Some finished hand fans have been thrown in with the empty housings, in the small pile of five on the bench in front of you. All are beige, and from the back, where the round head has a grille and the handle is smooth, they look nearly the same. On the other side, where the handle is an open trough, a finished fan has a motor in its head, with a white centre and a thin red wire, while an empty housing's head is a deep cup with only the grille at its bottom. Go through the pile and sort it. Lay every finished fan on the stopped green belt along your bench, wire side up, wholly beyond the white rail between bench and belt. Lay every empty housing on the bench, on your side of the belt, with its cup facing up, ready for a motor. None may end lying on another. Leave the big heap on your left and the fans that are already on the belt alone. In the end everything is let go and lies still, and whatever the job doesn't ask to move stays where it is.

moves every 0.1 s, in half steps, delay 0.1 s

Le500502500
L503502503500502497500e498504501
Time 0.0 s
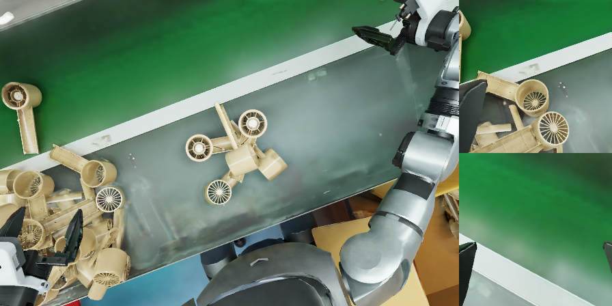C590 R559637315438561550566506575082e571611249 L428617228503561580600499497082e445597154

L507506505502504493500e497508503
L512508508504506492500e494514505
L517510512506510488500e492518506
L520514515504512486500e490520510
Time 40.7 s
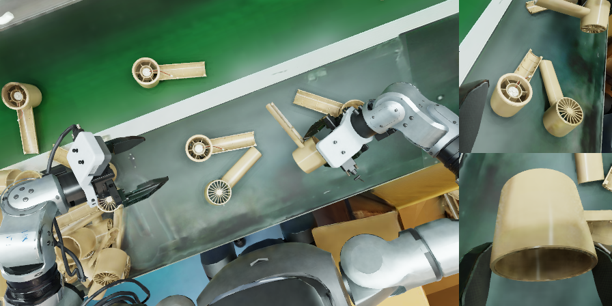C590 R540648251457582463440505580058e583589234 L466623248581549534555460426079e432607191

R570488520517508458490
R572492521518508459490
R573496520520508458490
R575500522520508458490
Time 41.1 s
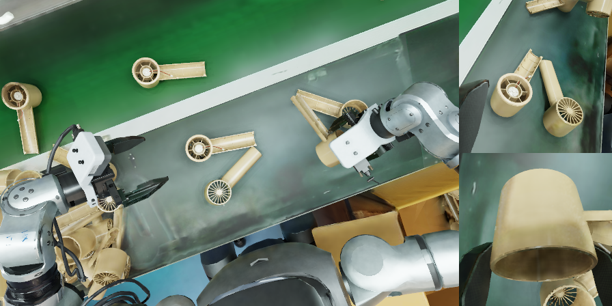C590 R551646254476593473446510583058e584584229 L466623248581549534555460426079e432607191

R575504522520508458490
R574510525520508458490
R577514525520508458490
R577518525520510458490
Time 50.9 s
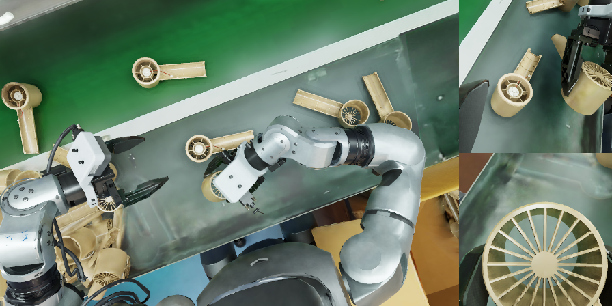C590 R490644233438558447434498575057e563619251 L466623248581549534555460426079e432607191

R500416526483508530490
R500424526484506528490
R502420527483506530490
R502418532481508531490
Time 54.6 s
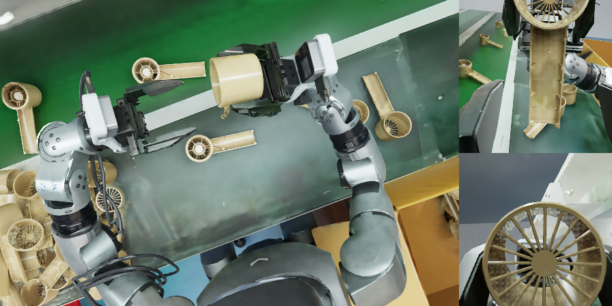C590 R494587272426435486474509596057e557633244 L483602267595494529529492405060e440620210

R500496497 L504496499
L503496500
hold
hold
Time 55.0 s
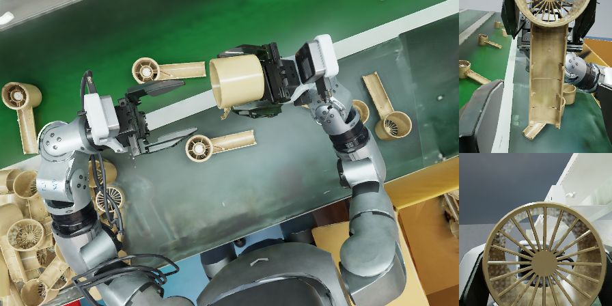C590 R494587271426434485473508596057e557633244 L483602267596494529528492404060e440620210

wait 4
L510500502
L519500505500502500500
L541500513500504497500
L560498516500506497500
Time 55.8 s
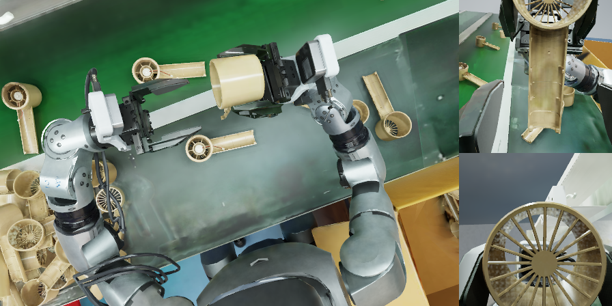C590 R494587271426434485473508596057e557633244 L486602267596493527527492404060e441621211

L562500516
L555500514
L540502511
L530502509
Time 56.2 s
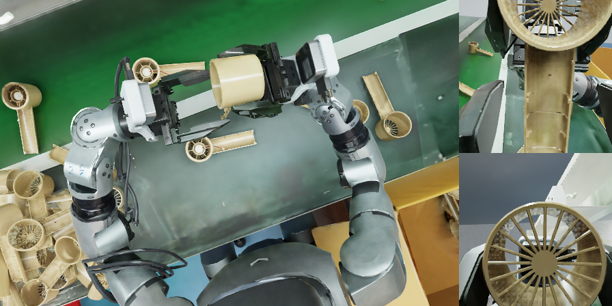C590 R494587271426434485473508596057e557633244 L495601270596491525524492403060e445622216

L515502506500498503494
L507502502500498503494
L503502500500498503460
L503502500501500502462
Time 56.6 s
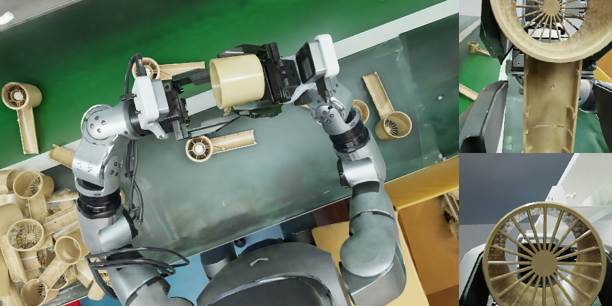C590 R494587271426434485473508596057e557633244 L498601271596491525525492403048e446622217

L501502502501500502476
L502502499501500502485
R500500500500500500524 L502502499501500502485
R500500500500500500524 L502502499501500502485
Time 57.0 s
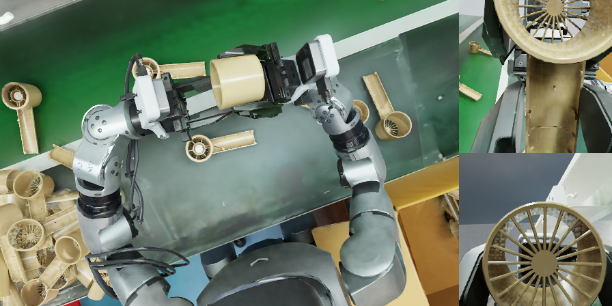C590 R494587271427434484473507596059e557633244 L498601271596491526525492404032e446622217

R500500500498500501519
hold
R506506501 L489502496
R513512503 L477502493
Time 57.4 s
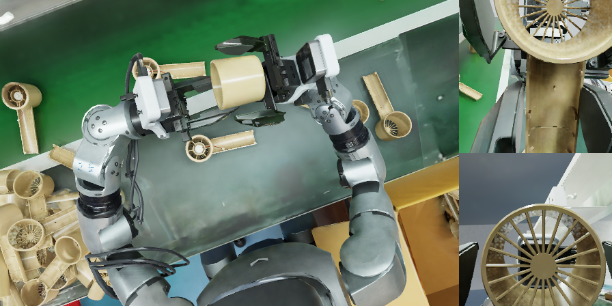C590 R494587271427434485473508596080e557633244 L498601271596492526525492404032e446622217

R529528507 L464510478500504513490
R544540510 L458516467501506523490
R550542514 L467526457499508534490
R549538512 L485530450499514540490
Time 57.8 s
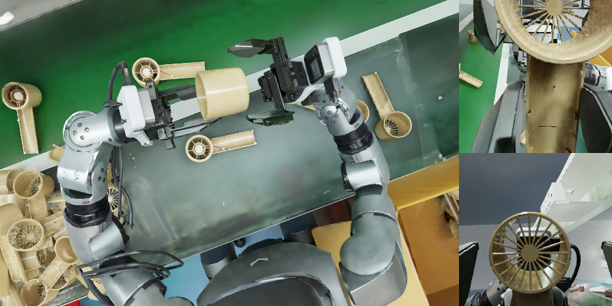C590 R499591272427434485473508596080e559634242 L492603267597500524524495403032e443620214

R536528509 L494532448500514544490
R526520507 L495532450498514545490
R514510504 L492540449498514545490
R508506504 L491544451498514545490
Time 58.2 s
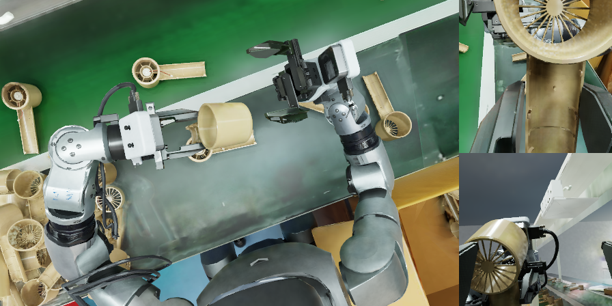C590 R504596273427433484472508596080e561635240 L491608258596525515516500401032e439614210

R504504502 L491554451498512545490
R504504502 L491560451500512547490
R504504502 L489568452498512545490
R504504502 L489574455498512545490
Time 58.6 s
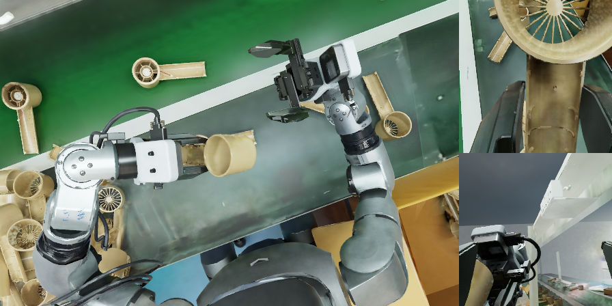C590 R505596273427433484472508596080e561635240 L490617249587550507506503400032e436611206

R504504502 L492554471498508530490
R504504502 L492556471499506527490e492486478
L489564470498506530490e492488478
L490562472500506528490
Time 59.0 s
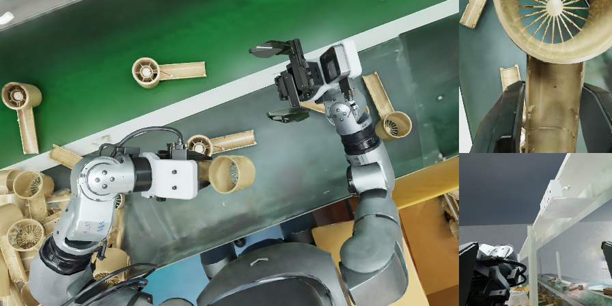C590 R505596273427433485473508596080e562635240 L488627242575566501499503400032e435609203

L494566471500508528490
L490572472501506530490
L489574470500506531490
L487576472500504531490
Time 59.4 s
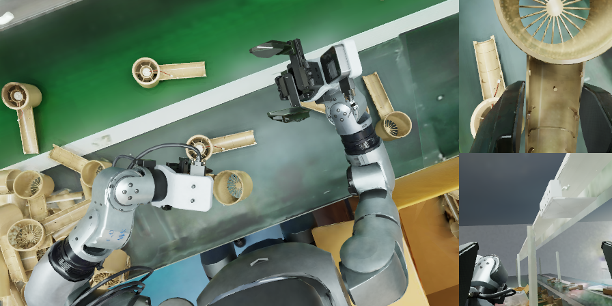C590 R505596273427433485473508596080e562635240 L488638236563578497491503400032e434609201

L486578470501504533490
L486578470500504531490
L487580472501506530490
L488582473500506528490
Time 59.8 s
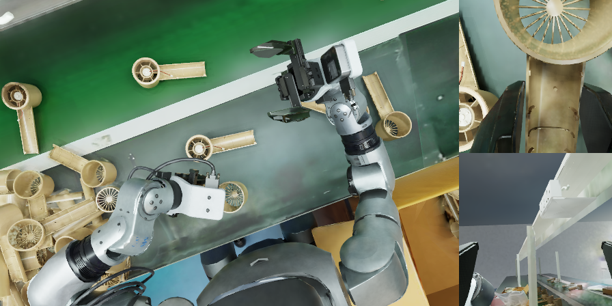C590 R505596273427433485473508596080e562635239 L487651231548588495486501401032e434610200

L489572478500504526490
L491566486500500516490
L492564494499498508490
L494554499
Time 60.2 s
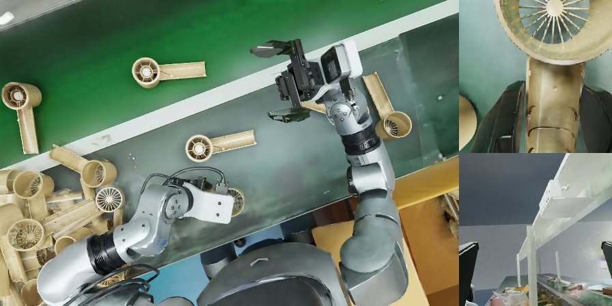C590 R505596273427433485473508596080e562635239 L486663227537593493483499401032e435614202

L495540504
L495522504
L497512503
L497506503501498502527
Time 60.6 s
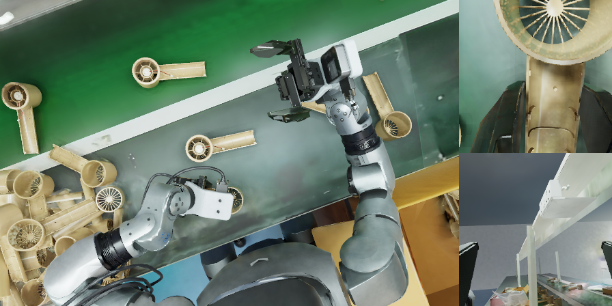C590 R505596273427433485473508596080e562635239 L486668227536593493483499401032e436617202

L498506501501498502527
L496506501501498502520
L497506500
L494494499
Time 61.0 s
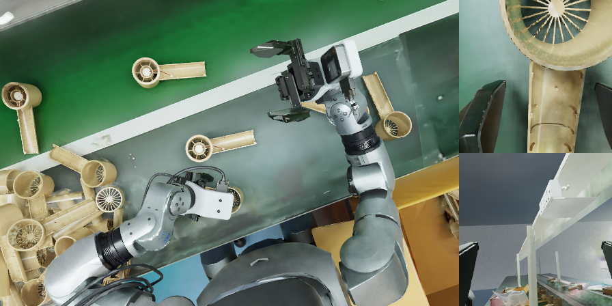C590 R505596273427433485473508596080e562635239 L486669227536593494483500401057e436617202

L492484499
L487454503
L483434504
L487448503
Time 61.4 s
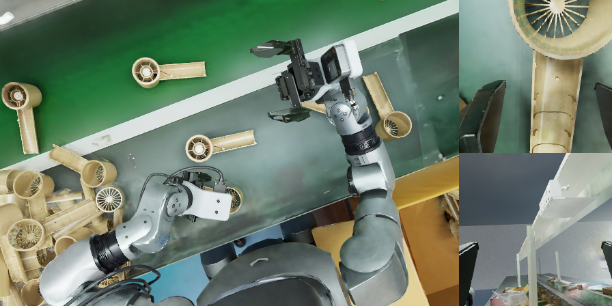C590 R505596273427433485473508596080e562635239 L484664228535593495483501401057e435614202

L488462523496492498515e499472508
L485466548493488498515e505478522
L480468558492484499508
L482480561489482496509
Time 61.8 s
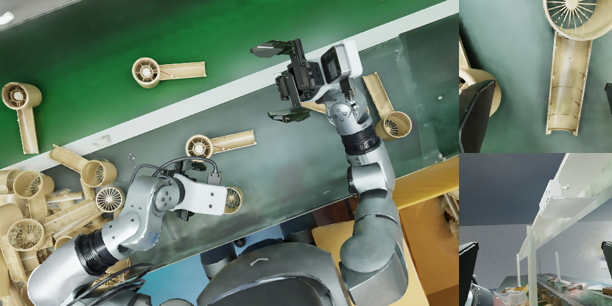C590 R505596273427433485473508596080e562635239 L482655234536593495485501401071e435609204

L482486564492482496508
L483490565493482498505
L484494550496486501500
L486496543496488501500
